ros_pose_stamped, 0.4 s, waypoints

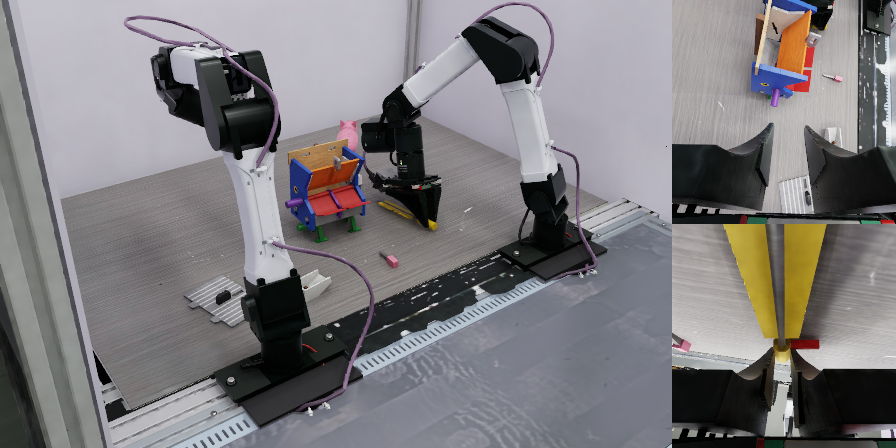R 201 -169 16, -31 10 -95, 9 -99 -13, 16. L 324 140 199, -9 -85 -53, -96 -6 26, 35. Camera -726 720 745, 71 -50 -50, -58 -82 0
right_pose: {position: {x: 0.2007, y: -0.1690, z: 0.0158}, orientation: {x: -0.985, y: -0.052, z: 0.155, w: 0.057}}
right_gripper: {position: 0.0155}
left_pose: {position: {x: 0.3245, y: 0.1399, z: 0.1989}, orientation: {x: 0.679, y: -0.549, z: 0.265, w: 0.409}}
left_gripper: {position: 0.0345}

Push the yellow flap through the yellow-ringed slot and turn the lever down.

right_pose: {position: {x: 0.2043, y: -0.1771, z: 0.0749}, orientation: {x: -0.986, y: -0.078, z: 0.142, w: 0.040}}
right_gripper: {position: 0.0000}
left_pose: {position: {x: 0.3245, y: 0.1399, z: 0.1990}, orientation: {x: 0.680, y: -0.549, z: 0.265, w: 0.408}}
left_gripper: {position: 0.0353}
